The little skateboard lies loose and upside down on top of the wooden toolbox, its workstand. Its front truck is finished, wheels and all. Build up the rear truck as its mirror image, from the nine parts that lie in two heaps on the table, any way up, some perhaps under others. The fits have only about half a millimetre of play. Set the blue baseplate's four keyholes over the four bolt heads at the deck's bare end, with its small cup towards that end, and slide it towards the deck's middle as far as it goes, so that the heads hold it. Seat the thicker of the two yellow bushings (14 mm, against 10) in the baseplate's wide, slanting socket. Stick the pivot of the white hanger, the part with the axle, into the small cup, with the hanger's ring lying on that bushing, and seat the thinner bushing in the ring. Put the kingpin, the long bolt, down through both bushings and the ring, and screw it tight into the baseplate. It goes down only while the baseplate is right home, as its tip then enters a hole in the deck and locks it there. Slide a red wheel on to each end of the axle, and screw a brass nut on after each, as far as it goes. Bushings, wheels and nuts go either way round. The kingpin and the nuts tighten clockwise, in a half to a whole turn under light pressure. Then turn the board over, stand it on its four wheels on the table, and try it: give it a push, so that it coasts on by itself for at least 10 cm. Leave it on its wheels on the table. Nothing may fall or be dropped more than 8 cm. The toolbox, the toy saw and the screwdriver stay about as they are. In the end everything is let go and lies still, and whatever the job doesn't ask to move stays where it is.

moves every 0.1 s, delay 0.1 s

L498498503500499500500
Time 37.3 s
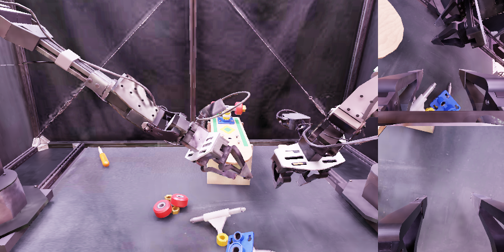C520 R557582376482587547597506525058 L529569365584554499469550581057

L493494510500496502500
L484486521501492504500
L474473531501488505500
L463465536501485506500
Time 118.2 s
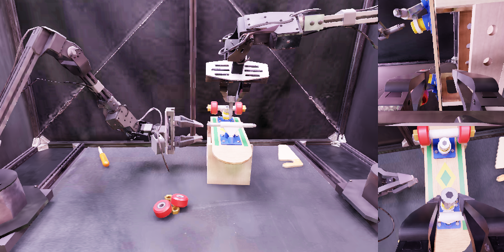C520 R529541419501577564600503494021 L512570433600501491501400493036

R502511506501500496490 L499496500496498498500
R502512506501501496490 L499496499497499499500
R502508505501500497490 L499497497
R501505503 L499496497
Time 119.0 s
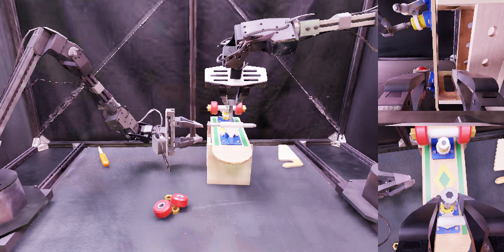C520 R529543420504576565600500494021 L512571434600500494500400499036

L500495500
L500496501
L500498501
hold
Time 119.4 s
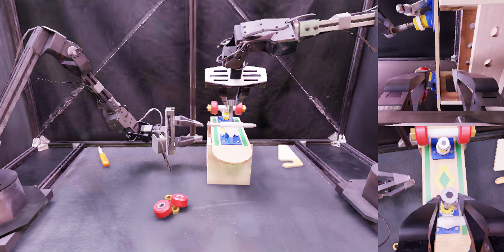C520 R529544420504576565600500494021 L512570433600500494500400499036

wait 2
R500501499
hold
R500503499
R500504499501500500490
R500505499
R500504499
R499503498
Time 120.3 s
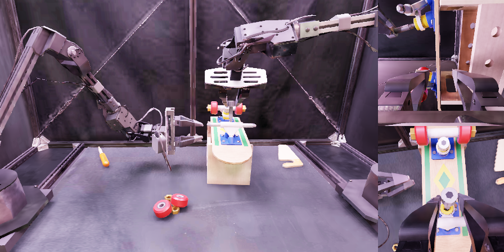C520 R529544421504576565600500494021 L512570433600500494500400499036

R499503498
R500502498
R500502498
R500502498
R499500498
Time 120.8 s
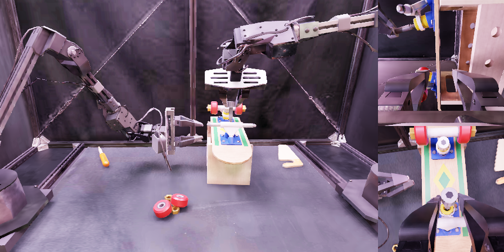C520 R529545421504576565600500494021 L512570433600500494500400499036

hold
hold
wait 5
R500500500501500500490
R500501500
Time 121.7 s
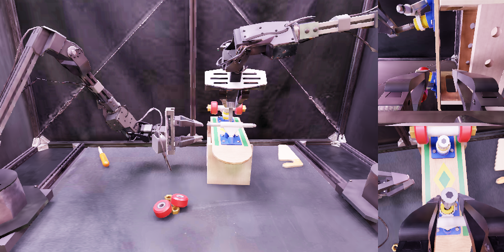C520 R529545420504576565600500494021 L512570433600500494500400499036

R500503499
R501504499
R501505499
R501505499
